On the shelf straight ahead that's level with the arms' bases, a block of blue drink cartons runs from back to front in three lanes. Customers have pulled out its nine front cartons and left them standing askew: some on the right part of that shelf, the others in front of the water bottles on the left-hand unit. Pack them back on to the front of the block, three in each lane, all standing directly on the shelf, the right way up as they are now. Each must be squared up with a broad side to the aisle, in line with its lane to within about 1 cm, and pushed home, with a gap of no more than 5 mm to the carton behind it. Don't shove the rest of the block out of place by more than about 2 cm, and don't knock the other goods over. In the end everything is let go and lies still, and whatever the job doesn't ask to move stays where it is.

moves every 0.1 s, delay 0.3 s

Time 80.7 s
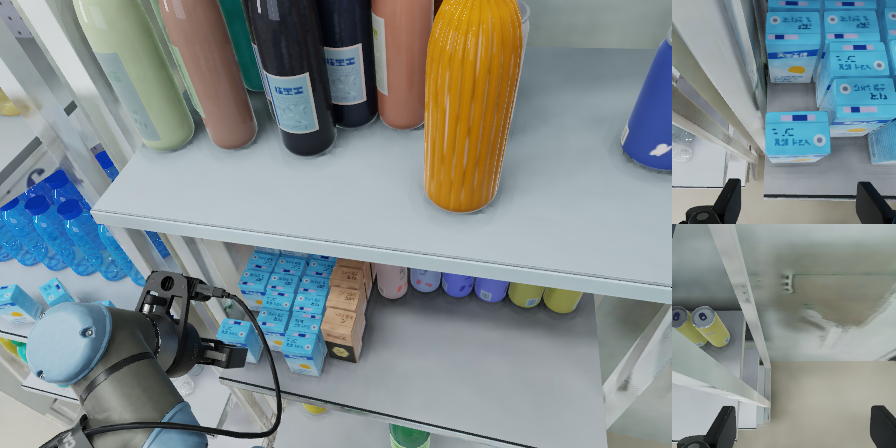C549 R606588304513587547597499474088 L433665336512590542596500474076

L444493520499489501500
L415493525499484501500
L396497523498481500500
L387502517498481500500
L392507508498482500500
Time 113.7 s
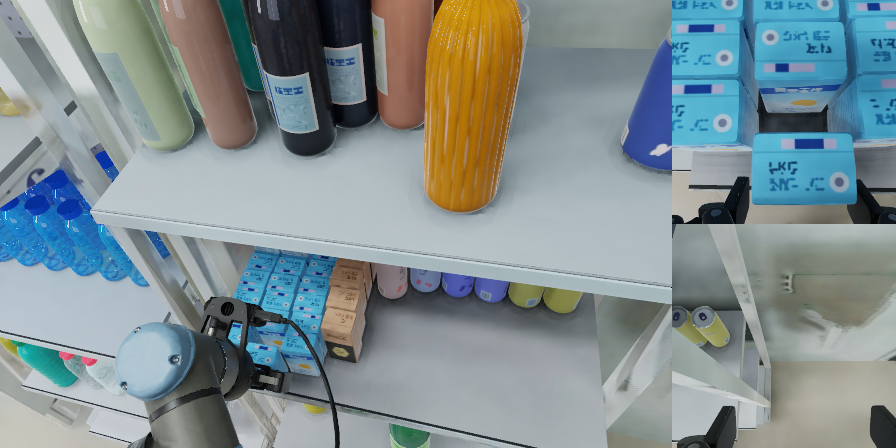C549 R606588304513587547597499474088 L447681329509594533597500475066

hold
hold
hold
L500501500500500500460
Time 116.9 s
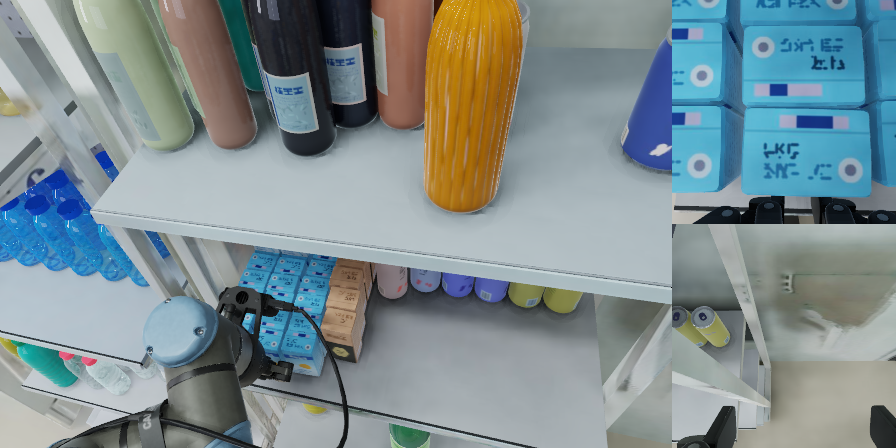C549 R606588304513587547597499474088 L449685334508596528597499475020

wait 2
L497491490501500500540
L494483480502500500540
L495462479505500499540
L497448487507500498540
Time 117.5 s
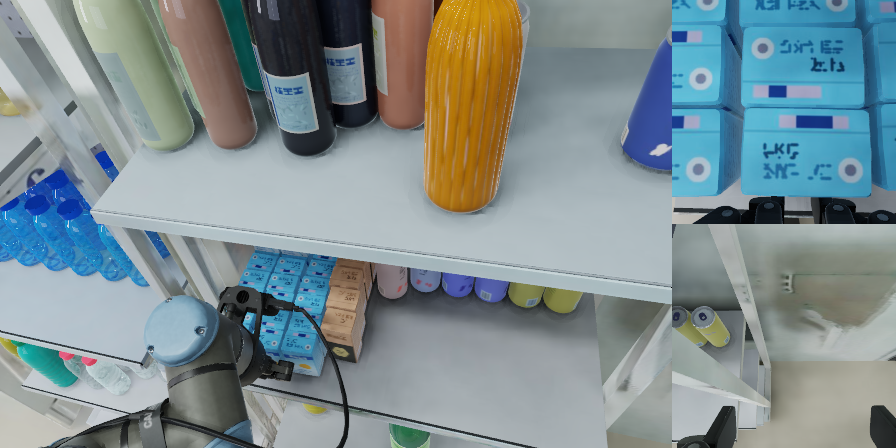C549 R606588304513587547597499474088 L449685334508596528597500475021

L499436494508500498538
L498436495508500498525
L499460497505500499512
L499482499503500499500
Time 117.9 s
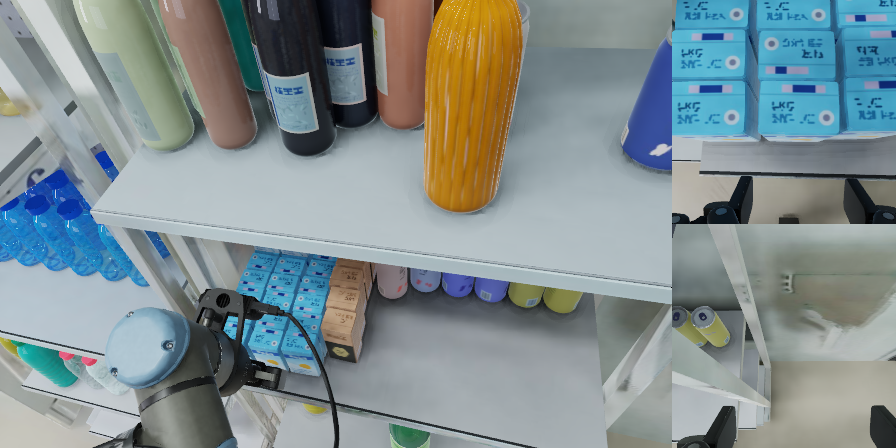C549 R606588304513587547597499474088 L447671328509594534597500475069

hold
hold
hold
hold
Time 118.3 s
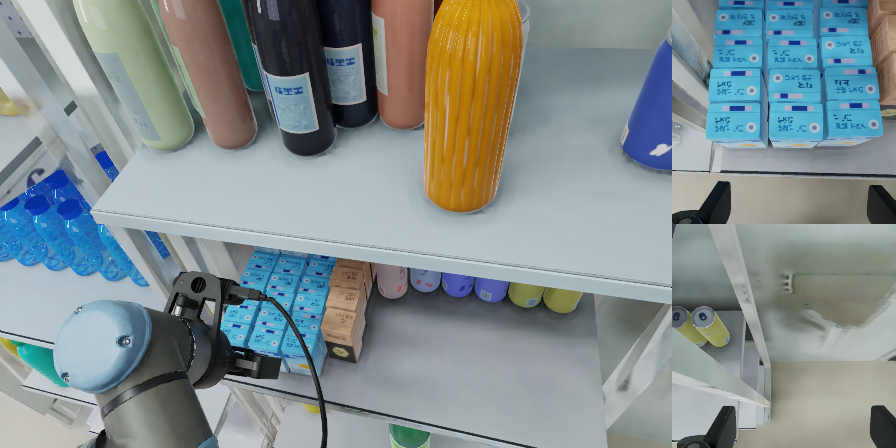C549 R606588304513587547597499474088 L446658328510591539597500475087

hold
hold
hold
hold
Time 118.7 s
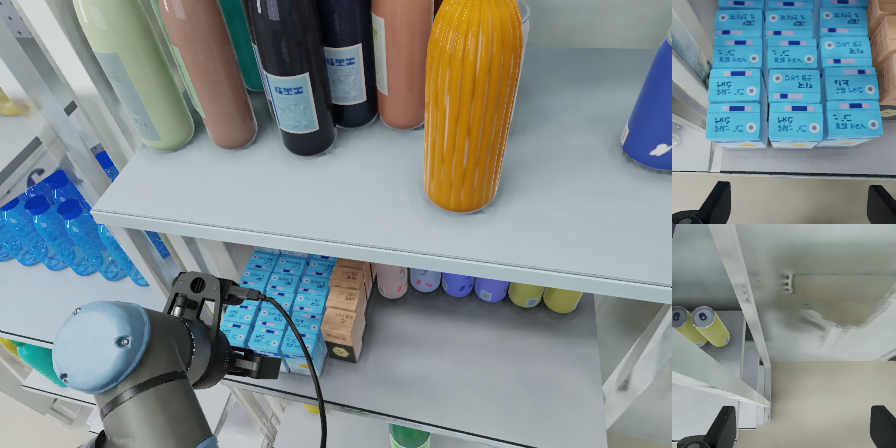C549 R606588304513587547597499474088 L447658327510591539597500475087

hold
hold
hold
hold
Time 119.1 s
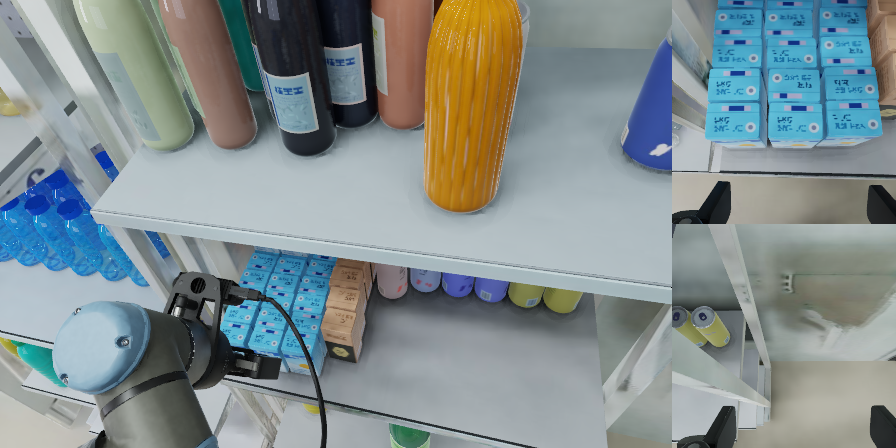C549 R606588304513587547597499474088 L447658327510591539597500475087

hold
hold
hold
hold
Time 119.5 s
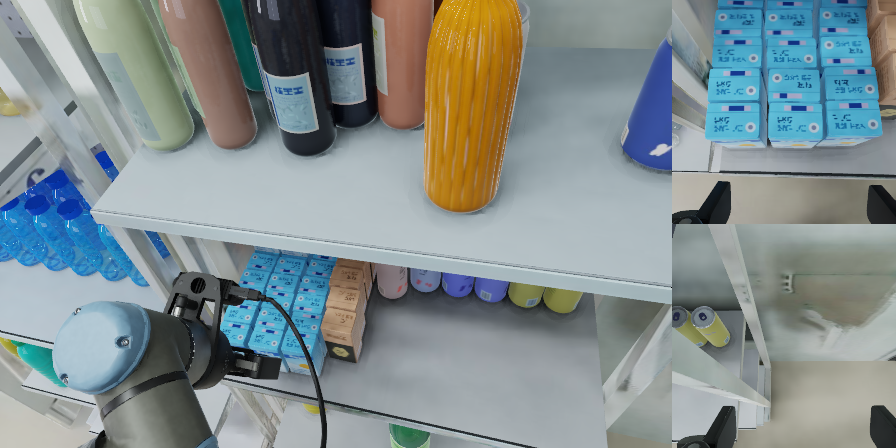C549 R606588304513587547597499474088 L447658327510591539597500475087

done
